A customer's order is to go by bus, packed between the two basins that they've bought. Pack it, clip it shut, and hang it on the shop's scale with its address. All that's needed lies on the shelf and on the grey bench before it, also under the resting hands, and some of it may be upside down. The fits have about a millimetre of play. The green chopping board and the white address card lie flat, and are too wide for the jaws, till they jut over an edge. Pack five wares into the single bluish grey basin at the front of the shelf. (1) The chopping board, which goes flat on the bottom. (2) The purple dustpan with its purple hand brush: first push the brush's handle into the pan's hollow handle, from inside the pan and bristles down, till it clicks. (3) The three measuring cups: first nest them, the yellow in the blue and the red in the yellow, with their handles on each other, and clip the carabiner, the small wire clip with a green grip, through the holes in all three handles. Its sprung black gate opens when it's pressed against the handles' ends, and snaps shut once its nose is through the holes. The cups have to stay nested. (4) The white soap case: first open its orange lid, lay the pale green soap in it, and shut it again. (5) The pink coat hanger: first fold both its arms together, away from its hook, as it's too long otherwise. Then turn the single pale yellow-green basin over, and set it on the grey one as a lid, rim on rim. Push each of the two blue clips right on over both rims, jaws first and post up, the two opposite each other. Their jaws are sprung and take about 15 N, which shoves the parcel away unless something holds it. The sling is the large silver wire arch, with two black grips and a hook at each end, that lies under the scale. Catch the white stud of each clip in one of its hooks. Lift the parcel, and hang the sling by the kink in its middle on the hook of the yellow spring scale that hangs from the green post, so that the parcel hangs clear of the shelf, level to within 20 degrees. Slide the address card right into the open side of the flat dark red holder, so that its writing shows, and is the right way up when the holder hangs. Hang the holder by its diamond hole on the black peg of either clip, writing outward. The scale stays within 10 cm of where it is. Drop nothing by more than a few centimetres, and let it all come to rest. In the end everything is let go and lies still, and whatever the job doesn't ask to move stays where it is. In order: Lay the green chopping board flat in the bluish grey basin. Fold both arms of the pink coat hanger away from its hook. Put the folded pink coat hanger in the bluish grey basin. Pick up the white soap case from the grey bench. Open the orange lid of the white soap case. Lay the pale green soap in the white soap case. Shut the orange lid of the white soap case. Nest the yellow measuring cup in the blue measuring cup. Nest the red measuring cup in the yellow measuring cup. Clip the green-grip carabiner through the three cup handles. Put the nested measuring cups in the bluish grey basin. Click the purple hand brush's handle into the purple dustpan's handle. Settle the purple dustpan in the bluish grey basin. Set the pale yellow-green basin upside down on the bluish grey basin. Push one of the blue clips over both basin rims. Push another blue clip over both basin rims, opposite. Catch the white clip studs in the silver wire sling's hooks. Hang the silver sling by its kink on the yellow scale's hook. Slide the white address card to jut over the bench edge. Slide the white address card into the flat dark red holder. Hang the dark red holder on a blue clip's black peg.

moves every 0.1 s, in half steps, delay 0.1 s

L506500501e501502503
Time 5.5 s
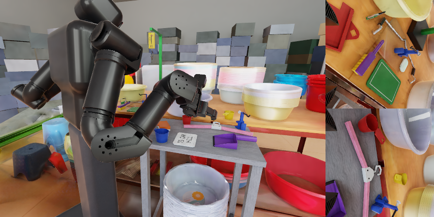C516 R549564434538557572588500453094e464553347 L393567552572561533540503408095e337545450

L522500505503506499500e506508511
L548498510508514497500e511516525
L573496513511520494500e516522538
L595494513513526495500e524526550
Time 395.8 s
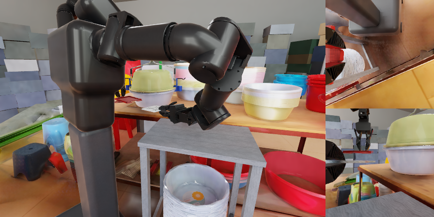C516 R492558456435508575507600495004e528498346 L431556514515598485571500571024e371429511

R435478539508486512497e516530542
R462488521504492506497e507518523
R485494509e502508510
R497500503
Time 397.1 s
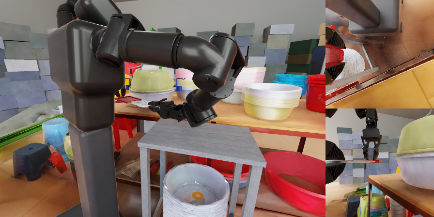C516 R482555462430502571501600498004e531503353 L431556514515598485571500571024e371429511

R491494511
R491492509498500499497
R491494509
R491494509499498497497
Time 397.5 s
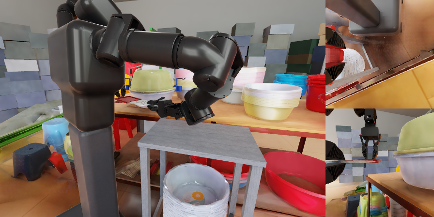C516 R480555464430504571502600496004e531503353 L431556514515598485571500571024e371429511

R491494509
R495494507
R497496501
hold
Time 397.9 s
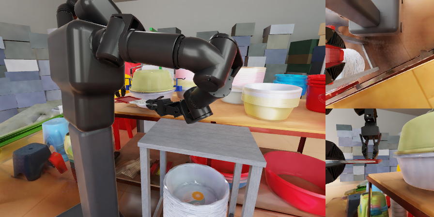C516 R479554465430505571503600496004e532503354 L431556514515598485571500571024e371429511

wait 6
R496506505
R492510508499500497497
R488510508
R486506507501500503497
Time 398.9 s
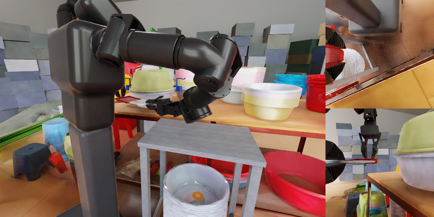C516 R478555467430506571505600496004e532504355 L431556514515598485571500571024e371429511

R485506509
R484506511
R483506514501500503497
R479506517
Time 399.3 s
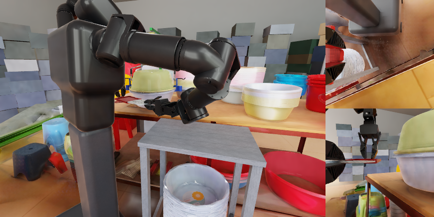C516 R476555470430505571504600497004e533506358 L431556514515598486571500571024e371429511

R476506520502500505497
R475506522
R469504526
R465504530501500503497
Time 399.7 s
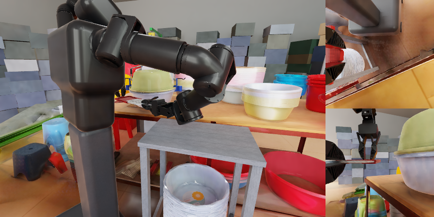C516 R471556475430502571502600498004e533509363 L431556514515598486571500571024e371429511

R461502533
R460502537
R461502535
R465500530
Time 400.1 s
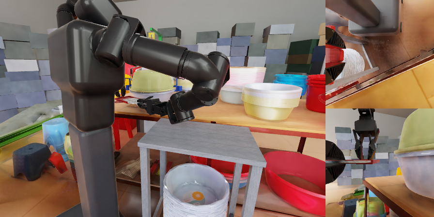C516 R463556482430501571501600499004e533513369 L431556514515598486571500571024e371429511

R472500523
R479500519
R482500516
R485502515
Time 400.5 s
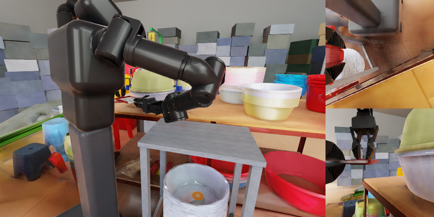C516 R458556486430501571501600499004e533516374 L431556514515598485571500571024e371429511

R486502511
R490502507
R493502506
R492502508
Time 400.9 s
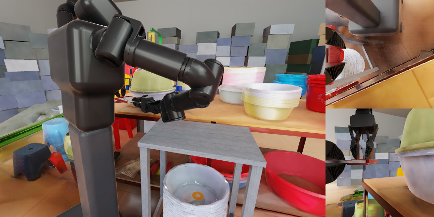C516 R456556488430501571501600499004e533517376 L431556514515598485571500571024e371429511

R490502509
R490502509
R493502506
R497500501
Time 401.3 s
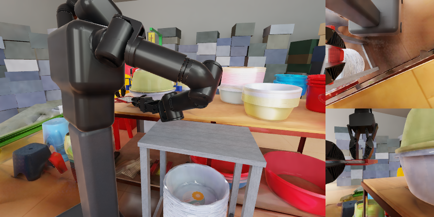C516 R455556490430501571501600499004e533518377 L431557514515598486571500571024e371429511

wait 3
R497500501500500500517
R497500501500500500517
R500500500500500500514
R500502500500500500505
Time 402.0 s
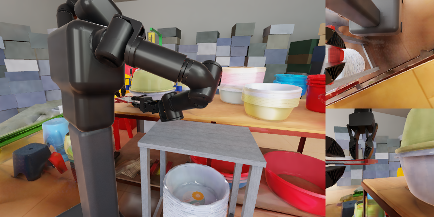C516 R455556490430501571501600499019e533518377 L431556514515598485571500571024e371429511

hold
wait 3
R520502478
R544500456
R550502452
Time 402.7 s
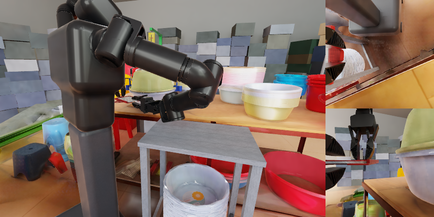C516 R459556486430501571501600499019e533516374 L431556514515598485571500571024e371429511

R538500462
R529500469
R517500481
R515500485
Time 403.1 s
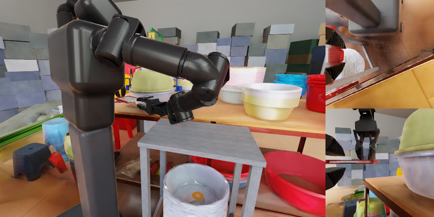C516 R465556479430501572501600499019e533512367 L431556514515598485571500571024e371429511

R516500483
R518500484
R513500486
R511500490
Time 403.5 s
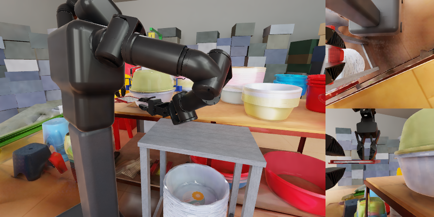C516 R468556476430501571501600499019e533510364 L431556514515598485571500571024e371429511

R509502491
R510502491
R510502491
R510500491
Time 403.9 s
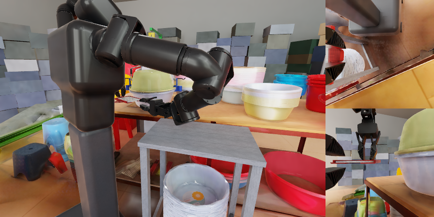C516 R470556475430501571501600499019e533510363 L431556514515598485571500571024e371429511

R505500493
R503500497
hold
hold
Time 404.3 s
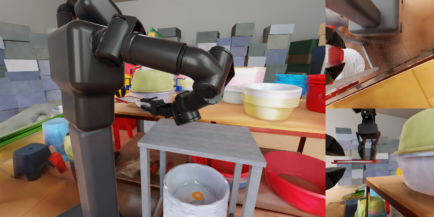C516 R470556474430501571501600499019e533509362 L431556514515598485571500571024e370429511

hold
L495502502497496501490e497502501
L477506503491484505490e496502500
L456512507484466511490e491502500
L440516508479450513490e487502499
L426516509474438515490e482502496
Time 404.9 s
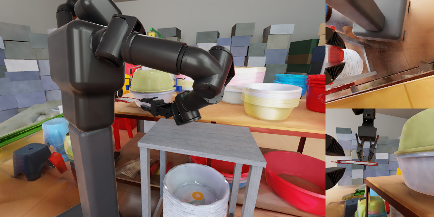C516 R471556474430501571501600499019e533509362 L423559514513597478553512584024e369430511

L421514507469426515490e478502495
L422510507468418514490e476502494
L423506510467414511490e475502491
L430502515470412509490e474500489
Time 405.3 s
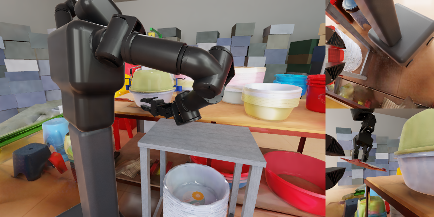C516 R471556474430501571501600499019e533509362 L408561513521590463497539592024e364431510

L437500520473412506490e473500486
L440496526477414503490e475500487
L444496532480420500490e477500488
L449496537485430500490e479500488
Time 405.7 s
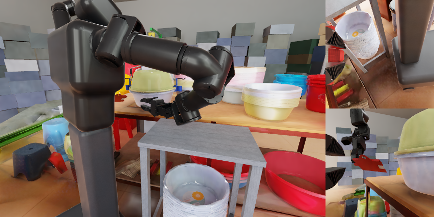C516 R471556474430501571501600499019e533509362 L397560517543584466445554564024e359431508

L454496534489440500490e483500488
L464496528494456499490e487498490
L475498517498474499490e492498492
L489498510500490500490e498498495
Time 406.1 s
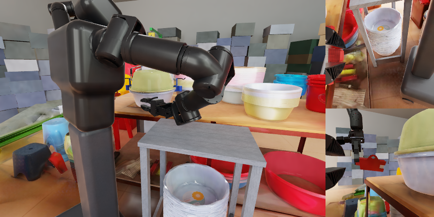C516 R471556474430501571501600499019e533509362 L390560522553582477428558539024e357431507

L498498505
L500498504
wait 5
L502496510502498496490e488504497
L507490529502488486490e461516494
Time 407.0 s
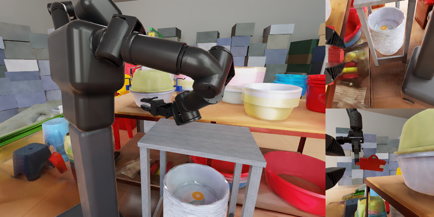C516 R471556474430501571501600499019e533509362 L390559524554581479428558539024e353433506

L510484552500478470490e428540495
L512480571497470457490e404566495
L516480583494466449490e394590497
L520482588493468442490e398614503
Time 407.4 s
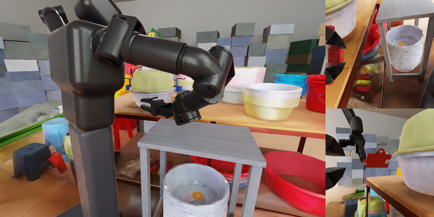C516 R471556474430501571501600499019e533509362 L393555537578562489442578524024e339445506

L526486586490472439490e416630511
L535490579487476440490e443638521
L544492570487484444490e469632530
L550492559489490449490e494618534
